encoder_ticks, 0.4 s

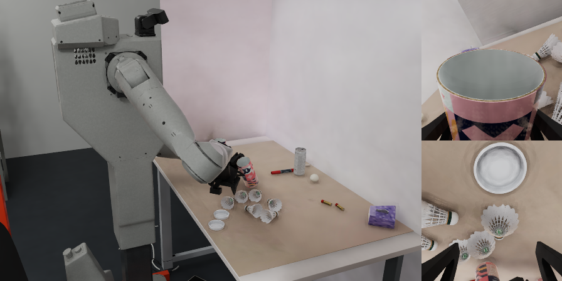R joints -26 -66 68 123 110 50 21, 364 -185 109, 23 23 -94, -70 72 1, 75. L joints 3 16 -23 -81 -8 -29 38, 544 -25 110, 40 -91 -4, -82 -34 -45, 68. Camera -334 -1689 941, 36 87 -34, 92 -39 0
1751,1298,2827,3448,3304,2618,2292,75,2082,2226,1786,1131,1962,1721,2480,68

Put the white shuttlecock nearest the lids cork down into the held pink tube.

1706,1314,2881,3428,3308,2598,2298,76,2089,2226,1779,1135,1958,1716,2485,61
